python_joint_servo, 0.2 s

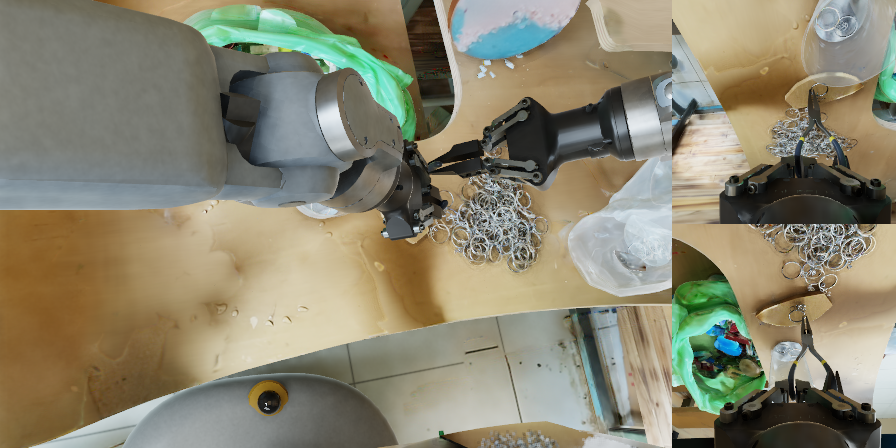R joints -128 -26 69 111 -123 2 37, 368 -110 121, 2 71 -70, -100 3 -1, 8. L joints 142 54 -87 -118 107 -17 -7, 322 -107 115, 0 -71 -71, 100 -3 4, 8. Camera 158 188 720, 23 -28 -93, -10 -96 26
right.servo_j([-2.230, -0.446, 1.210, 1.939, -2.151, 0.030, 0.645])
right.gripper.move(0.008)
left.servo_j([2.477, 0.945, -1.514, -2.058, 1.866, -0.289, -0.124])
left.gripper.move(0.008)

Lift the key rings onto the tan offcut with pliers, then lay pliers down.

right.servo_j([-2.238, -0.481, 1.218, 1.897, -2.108, 0.039, 0.688])
right.gripper.move(0.000)
left.servo_j([2.468, 0.941, -1.495, -2.092, 1.886, -0.278, -0.074])
left.gripper.move(0.000)
